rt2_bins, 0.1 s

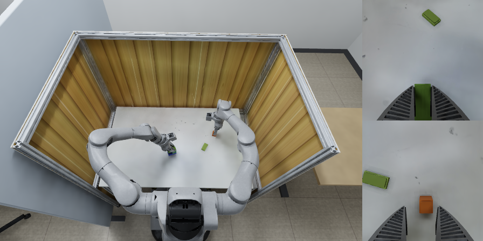R 616 -258 84, -1 0 -100, 98 -21 -1, 57. L 457 68 90, 13 -38 -92, -94 -33 0, 29. Camera -135 21 1416, 53 -1 -85, 1 -100 1

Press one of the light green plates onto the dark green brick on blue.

0 128 128 128 128 128 128 132 128 128 127 128 128 128 255
